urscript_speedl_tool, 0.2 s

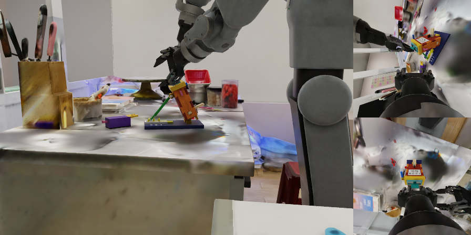R -12 66 1141, -28 96 -2, 10 1 -99, 33. L -57 54 1049, -53 42 73, 23 91 -36, 65. Camera 236, 0 18 98, 100 0 0

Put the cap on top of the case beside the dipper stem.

speedl(in_tool([0.006, 0.001, 0.010, 0.00, 0.00, 0.00]), a=5) # right
rq_move(255) # right
speedl(in_tool([0.000, 0.000, 0.000, 0.00, 0.00, 0.00]), a=5) # left
rq_move(90) # left
